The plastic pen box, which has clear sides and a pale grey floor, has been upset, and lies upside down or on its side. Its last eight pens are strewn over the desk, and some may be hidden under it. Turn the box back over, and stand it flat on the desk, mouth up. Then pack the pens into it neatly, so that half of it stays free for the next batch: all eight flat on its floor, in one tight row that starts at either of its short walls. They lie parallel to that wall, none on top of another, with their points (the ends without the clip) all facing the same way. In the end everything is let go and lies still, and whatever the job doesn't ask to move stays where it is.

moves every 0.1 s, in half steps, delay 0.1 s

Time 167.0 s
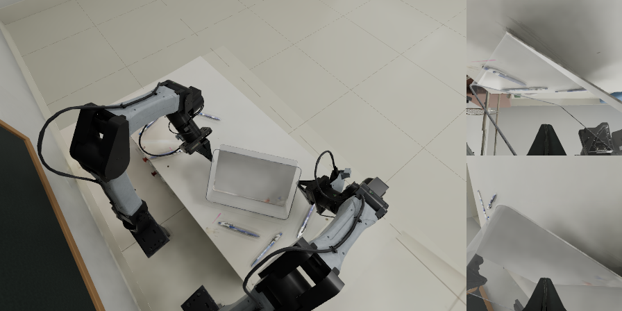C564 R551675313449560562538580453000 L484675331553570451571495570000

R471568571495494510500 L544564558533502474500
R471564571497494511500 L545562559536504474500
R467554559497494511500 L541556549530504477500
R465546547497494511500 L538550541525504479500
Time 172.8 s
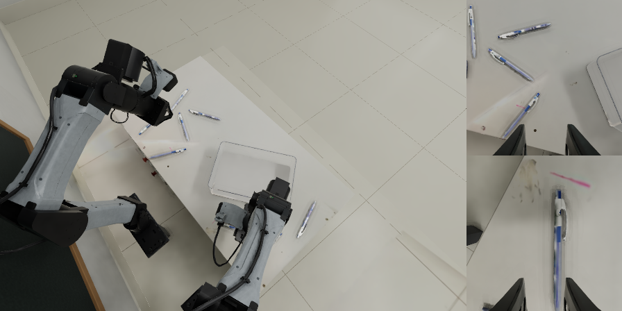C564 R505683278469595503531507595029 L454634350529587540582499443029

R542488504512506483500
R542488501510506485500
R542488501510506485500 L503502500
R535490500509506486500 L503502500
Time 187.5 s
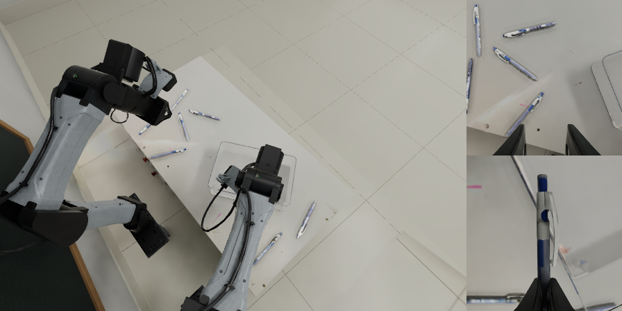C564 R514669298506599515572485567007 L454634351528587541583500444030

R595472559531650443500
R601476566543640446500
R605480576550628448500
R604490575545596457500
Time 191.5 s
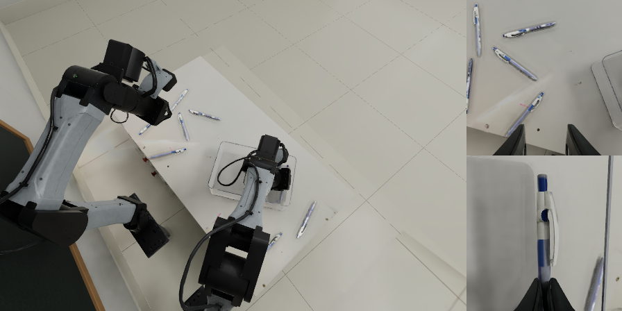C564 R544691316553584511583450475007 L454634351528587541583500444030

R513562502
R508550500
R503544497494496503500
R500544494493496504500
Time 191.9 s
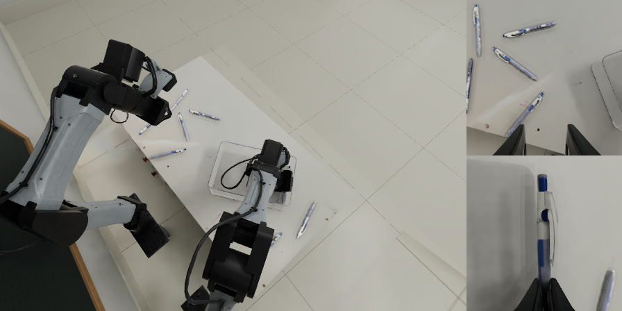C564 R546693318554583514583450475007 L454634351528587541583500444030

R497544491491498505500
R499544490491498505500
R496544490491498505500
R499542490490498504500
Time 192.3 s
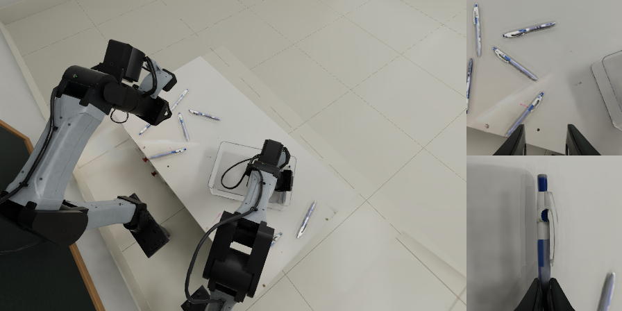C564 R546694318554583513583450475007 L454634351528587541583500444030

R497536491491498503500
R497524491494498503500
R499510496
R497504497
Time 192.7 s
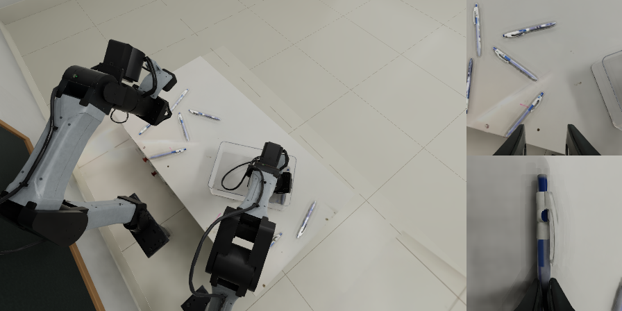C564 R546698317553584511584450477007 L454634351528587541583500444030

R499504496
R499504496
R497504497
R499504496
R499504496
R499504496
R499504496
R499504496
R497504497
R497504497499500501508 L497508500500504500500
R499504496499500501508 L494514500499506501500
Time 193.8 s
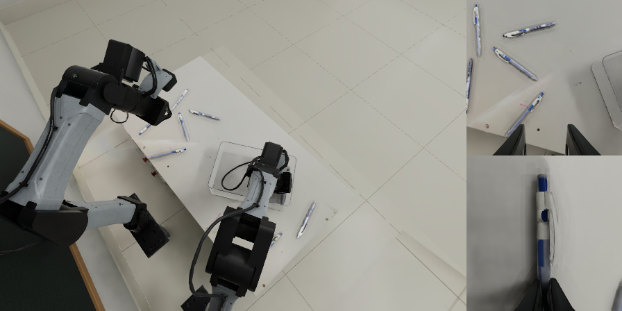C564 R546698317553584512584450477008 L454634351528587540583500444030

R497498497500500500507 L482548498494520508500
R496496493 L469574499494532514500
R493470498504500499500 L452614496491550520500
R491446503510500496500 L445636497490566521500
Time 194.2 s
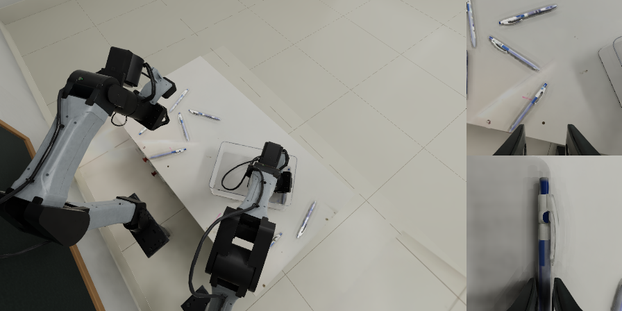C564 R546698318553584513584450477014 L448646350525592531577500436030

R490406504519500493500 L441646498491580520500
R491366508527500491500 L445650503491588517500
R499330493531502490500 L453634506493586513500
R502316473530504491500 L462616506497580508500
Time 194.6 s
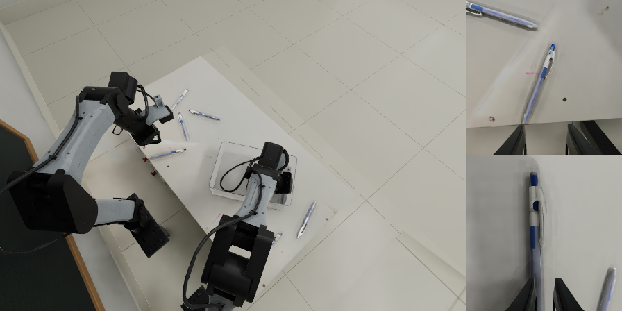C564 R545687316554582518583451474015 L437671348523597511552497414030

R505334427523508498500 L477574508503562503500
R509358390515512505500 L489544505504544499500
R511384355512518510505 L498518504504528499500
R507396345512520516505 L503508500500516497500
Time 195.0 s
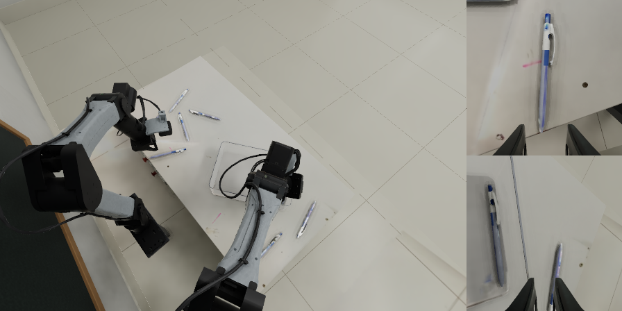C564 R548665302555580523581454463017 L433680350523597507529500404030

R502404342516526520506 L504508493497510497500
R499408342519528523500 L505508490494504497500
R497414340523536528505 L505506490494502497500
R492420340525540529500 L505506487493502496500
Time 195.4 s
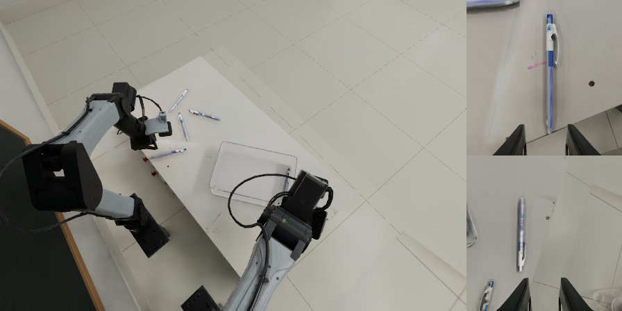C564 R552651276551583522577466446024 L433681350523597508526502403030

R490420344529546531505 L505506487493502496500
R488412354533550529500 L503506489494500497500
R488412377535548525500 L502504490
R482420396532544522500 L500502492
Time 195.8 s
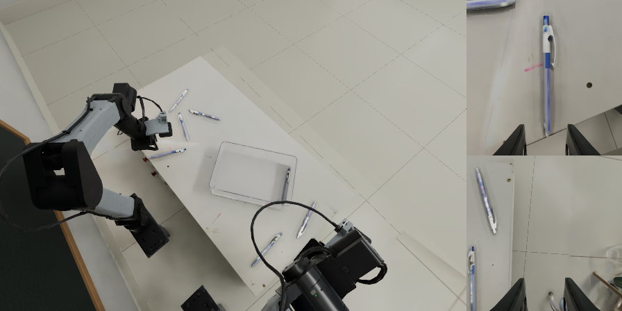C564 R555641249545588517560485421028 L434681349524597506525500403030

R475442438525528518500 L500500494
R474458470519516512500
R476472495511504506500
R483476505508500500500
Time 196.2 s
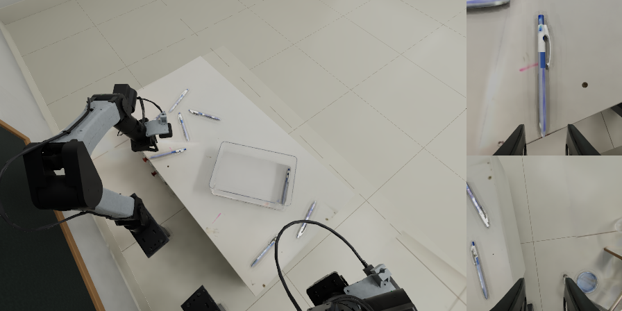C564 R553637240539590519550497413028 L434682349525597505525499403030

R491474505506500497500
R496472504506502495500
R497470503504502493500
R498470504504502493500
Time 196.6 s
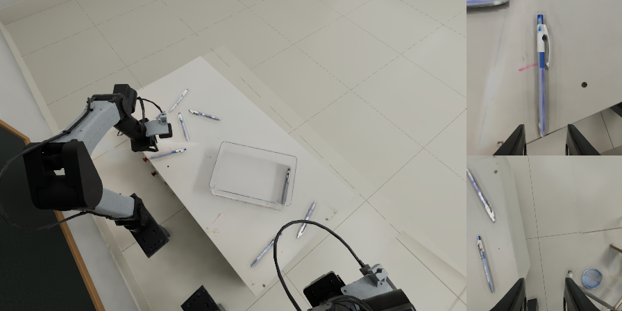C564 R552637240538590520550499413028 L434682348525597505525499403030

R500474503504502493500
R497484503
R497494500
R496494498
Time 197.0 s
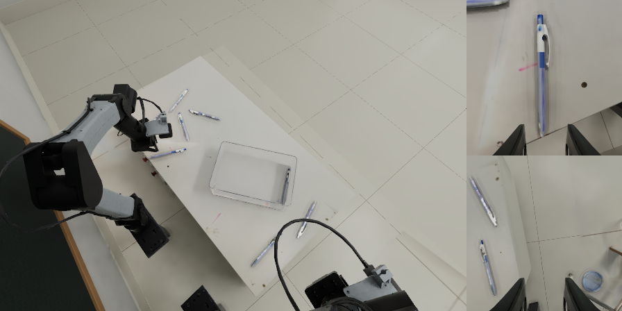C564 R553635240540589521549499413028 L434682348525597505526498403030

R497494500
R497496500
hold
hold
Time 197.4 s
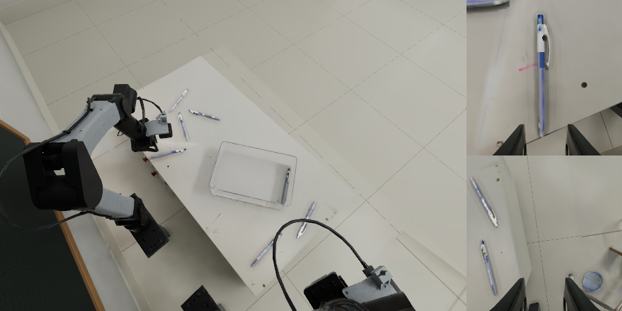C564 R552634240540589522549499413028 L434682348525597505526498403030

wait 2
L500504503
L503512503
L510538507
L515562513
L518574516
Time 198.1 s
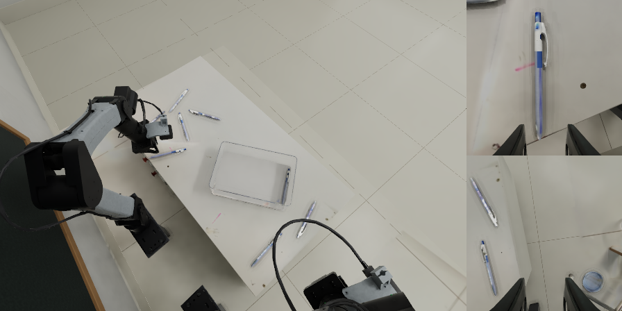C564 R552634240540589522549499413028 L434686347525597504527497404030

L519574523
L516558526506502500500
L513546529508502500500
L512538524508500500500
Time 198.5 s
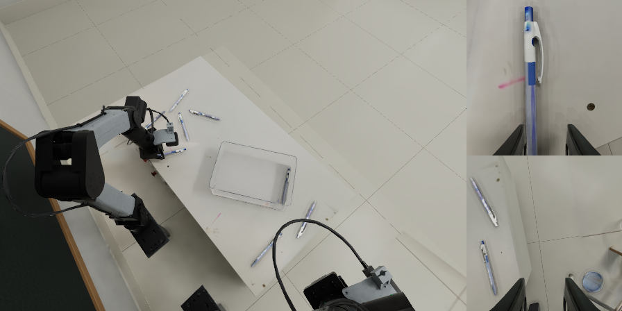C564 R552634240540589522549499413028 L436696348525597503526496404030

L511534520506500500500
L509528516
L505520514
L505514511
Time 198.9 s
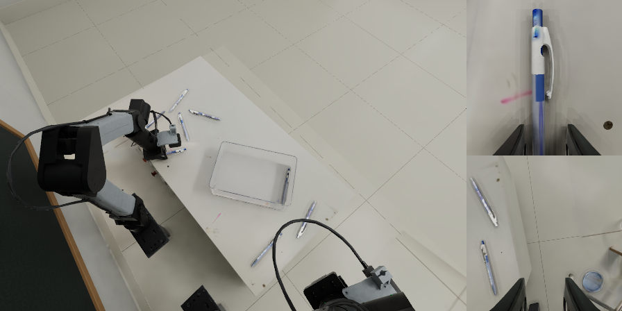C564 R552634240540589522549499413028 L437699349525597505527498404030

L504510507
L504510504
L504510504
L504510502
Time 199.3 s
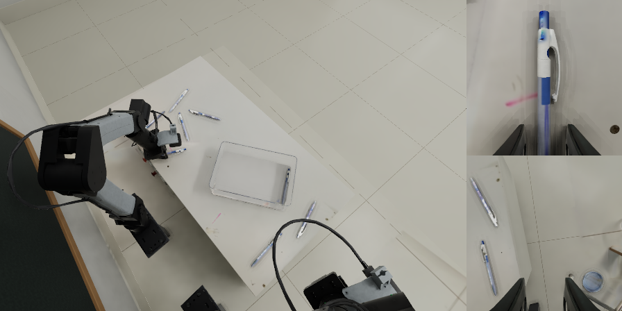C564 R552634240540589522549499413028 L438700350525597506527499404030

L503508503
L501506501
L501504501
L501506501
L501504501
L500504500
L500504500
L500504500
L500504500
L500504500
L500504500
hold
L500502500
L500502500499502501476
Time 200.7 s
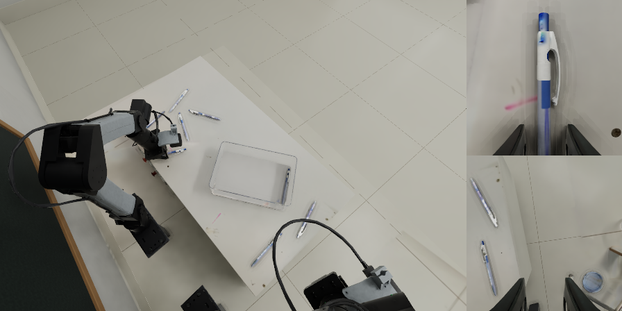C564 R552634240541589522549499413028 L438700350525597506526499404030

L500502500499502501476
L500502494499502501488
L499502493
L499502493
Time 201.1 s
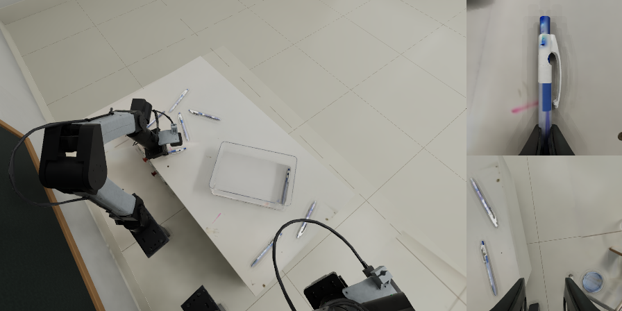C564 R552634240541589522549499413028 L438700351525597507526500403007

L499502493
L499496493
L499490493
L505462490
L510434488
L527386488
L543346493506496500500
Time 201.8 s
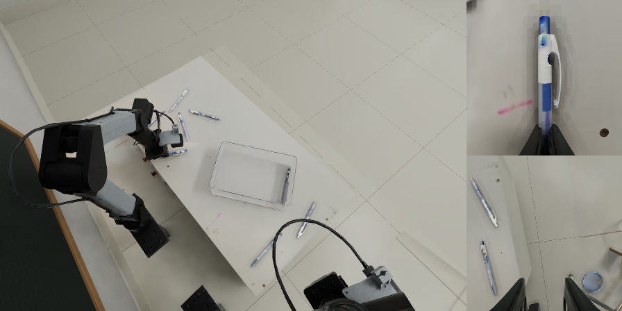C564 R552634240541589522549499413028 L440695349525597503524497403007

L564340483503488497500
L576352464496478496500
L593398447486460491500
L606432441482446484500
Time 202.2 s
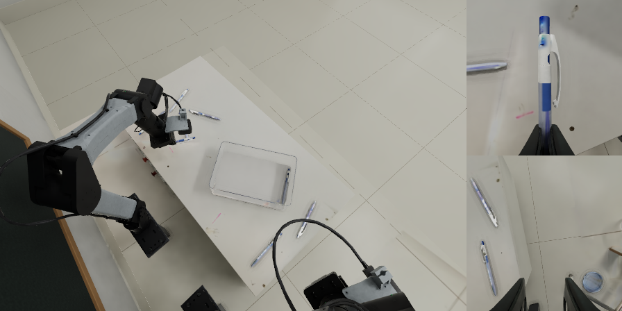C564 R552634240541589522549499413028 L455673348527596506526499403007

L619460445479430478500
L629468455481420474500
L638474463481412468500
L645476470480406464500
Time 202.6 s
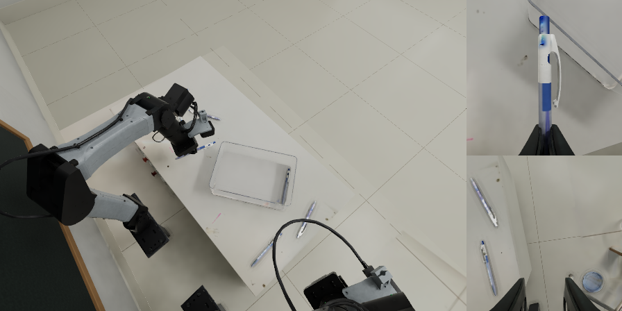C564 R552634240541589522549499413028 L475671336532595502549485414007

L648476479477400461500
L652474486474398461500
L657480489473400462500
L663478489473404462500
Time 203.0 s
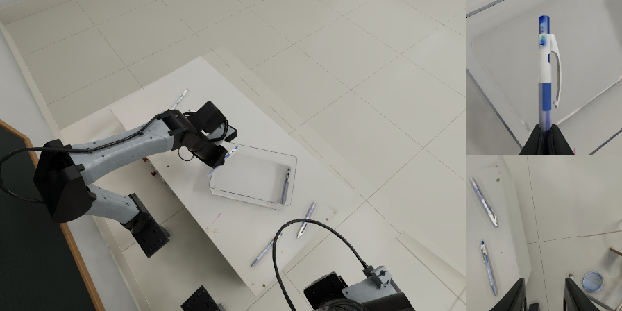C564 R552634240541589522549499413028 L497673326541591502575467443007

L674472492483420464500
L684466497491436467500
L671466500499454470500
L651470503504466475500
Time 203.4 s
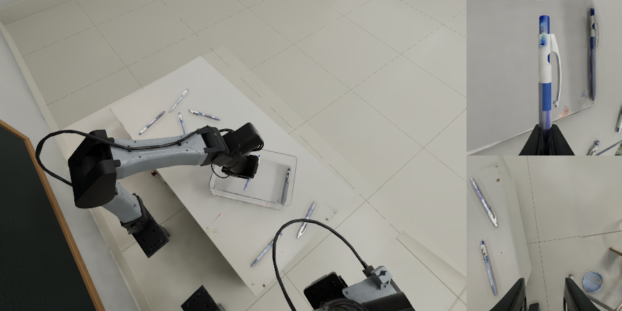C564 R552634240541589522549499413028 L522676319546589504585458469007

L603468513506474480500
L569464520507480485500
L539460527509484486500
L526460528509488486500
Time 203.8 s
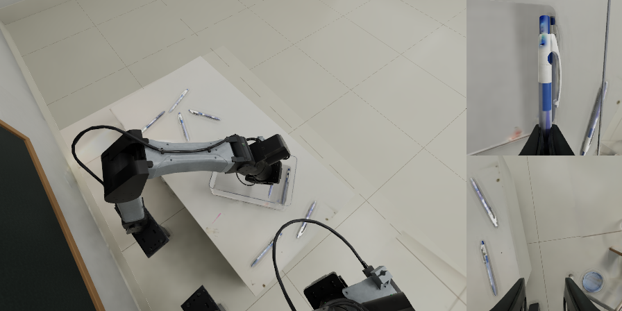C564 R552634240541589522549499413028 L534677317548588507586455476007

L519464526509490486500
L518464525510492488500
L518464525510492488500
L516464523509494489500
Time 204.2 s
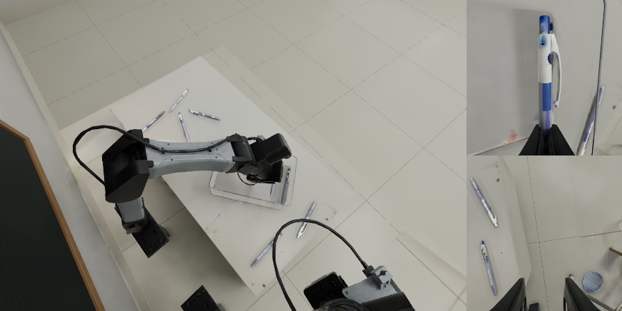C564 R552634240541589522549499413028 L534677318548587508586455478007

L516466520507496487500
L514470515506496489500
L508478509504498493500
L503482503
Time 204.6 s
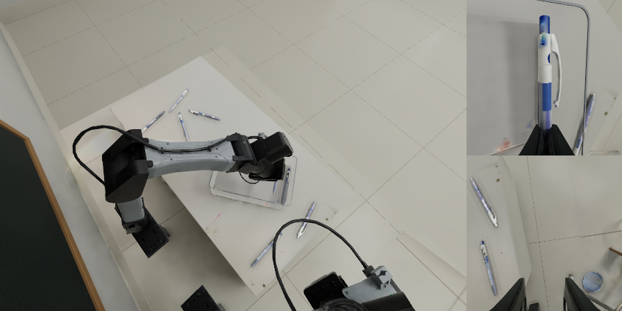C564 R552634240541589522549499413028 L536675319551585512585453478007

L501484501
L500488500
L499492499
L499496499
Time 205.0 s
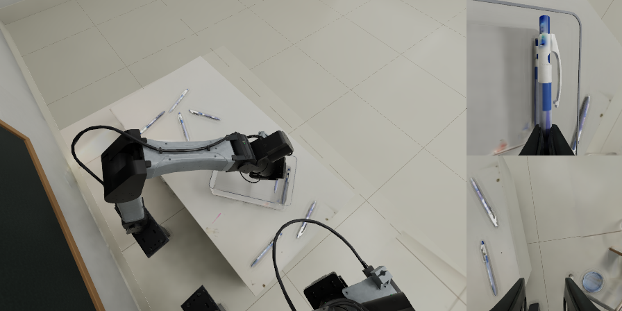C564 R552634240541589522549499413028 L536673320552584513584451477007

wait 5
L497502500
L497502500
hold
hold
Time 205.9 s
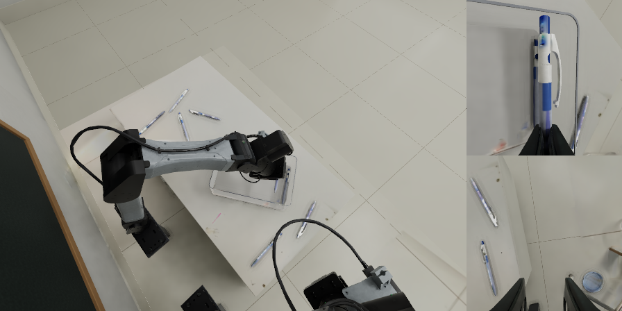C564 R552634240541589522549499413028 L536673320552585513584451477007

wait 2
L503508497
L504514496
L514540495
L521568494
L529604492
L531638487
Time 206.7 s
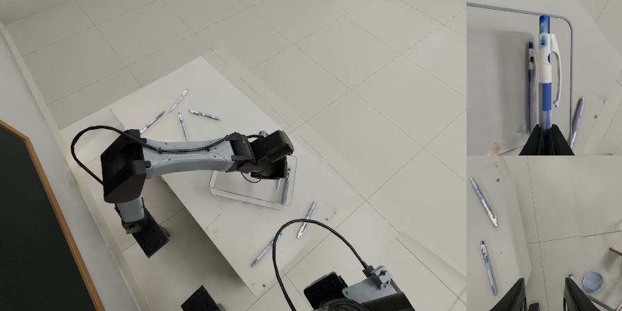C564 R552634240541589522549499413028 L539675320554583513583449477007

L530640488498500507500
L529622492
L524588496
L518570499
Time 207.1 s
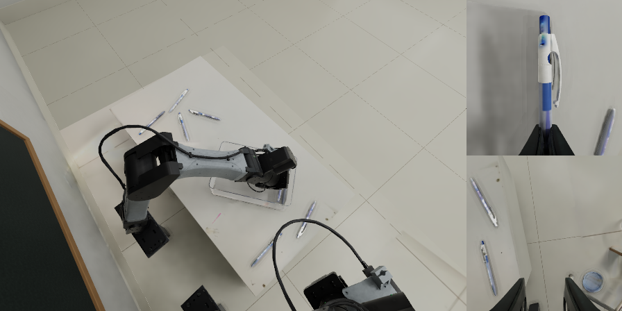C564 R552634240541589522549499413028 L543692318552585511584451477007

L510558499
L503554497
L494550497
L490546495500498506500
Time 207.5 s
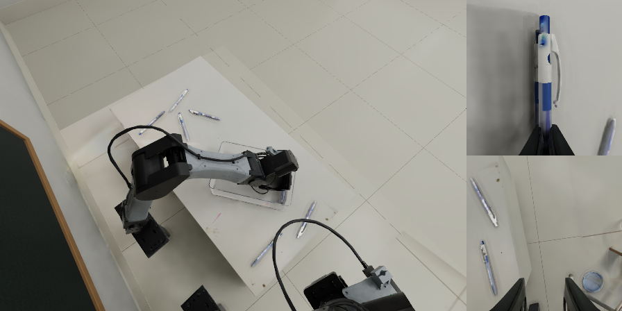C564 R552634240541589522549499413028 L546694318554583512583449477007

L487546495501498507500
L487546495500498508500
L487544495500498508500
L489540497498500507500
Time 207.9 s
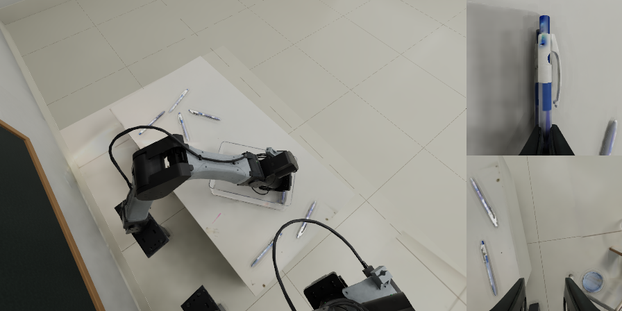C564 R552634240541589522549499413028 L545696318554583512583450478007

L490526498
L497510500
L497506500
L497506500
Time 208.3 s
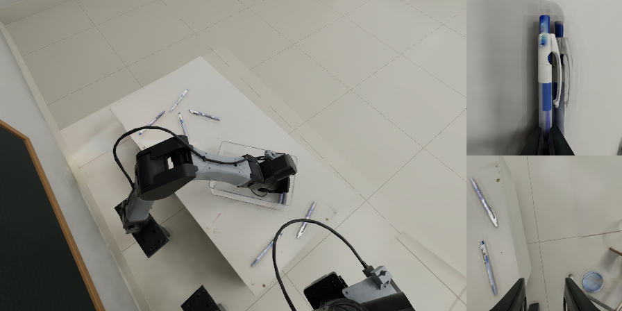C564 R552634240541589522549499413028 L545698318553584513584451478007

L497506500
L496506498
L496506498
L497506500
L496506498
L497506497
L497506497
L497506497
L497506497500500503509
L497506497500500503509
L496506498500500503507
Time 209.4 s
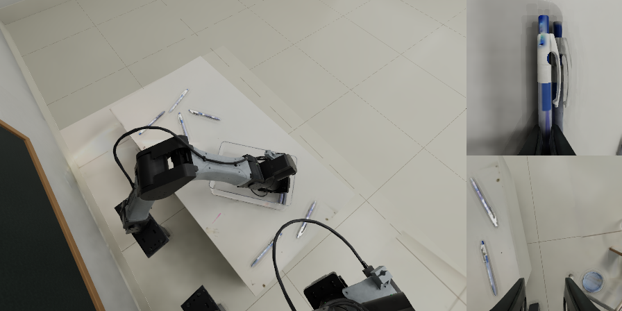C564 R552634240541589522549499413028 L546698318554583512583449478014

L490508501
L490508501
L492508500
L492502500
L490496501501500501500
L490468504503498494500
L487440507503500489500
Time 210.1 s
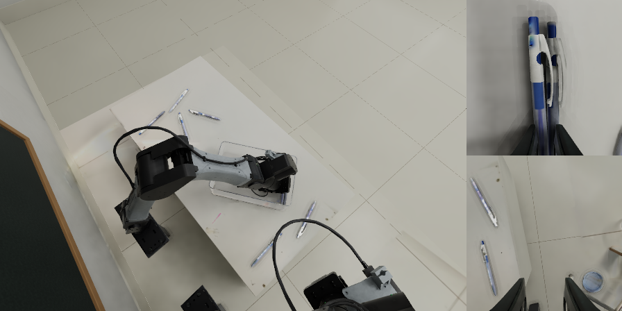C564 R552634240541589522549499413028 L546698318554583512583449478014

L477404514506500480500
L473368520509502475500
L454348544511502468500
L443336562512504464500
